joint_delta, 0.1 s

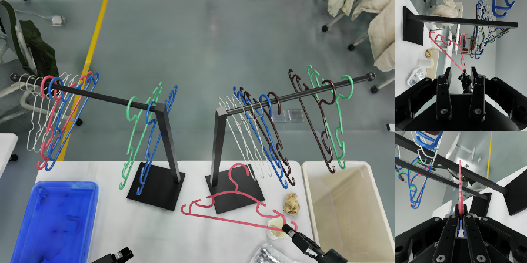R joints -32 -51 98 104 107 -30 -30, 311 -273 353, 69 69 -23, 17 -46 -87, 6. L joints 29 51 -72 -109 -123 32 37, 238 191 337, 58 -82 -5, 9 0 100, 39. Camera 159 -25 1223, 48 2 -88, 2 -100 -1

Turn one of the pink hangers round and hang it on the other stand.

R578499411477555465507494 L500500500500500500500501
